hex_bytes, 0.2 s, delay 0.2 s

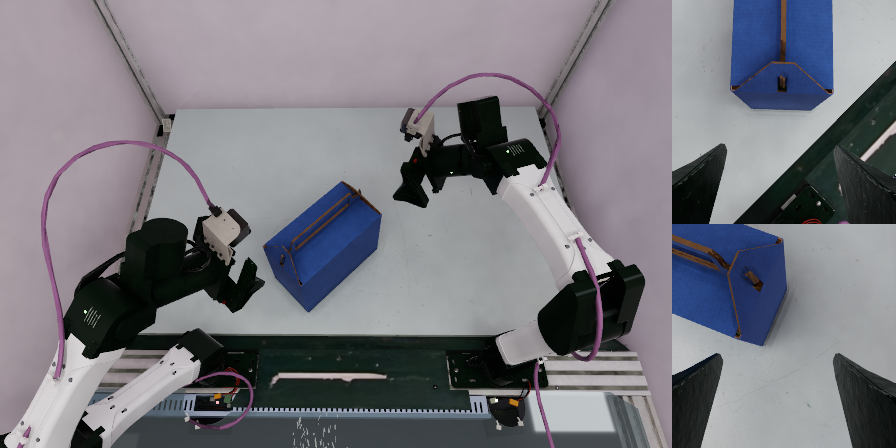R 120 688 492, -78 54 32, 40 4 91, 82. L -179 671 295, 59 56 58, 70 0 -71, 81. Camera 941, -2 87 49, 100 3 0

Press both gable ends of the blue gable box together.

7FD8008058008008000148018057FE800800800014
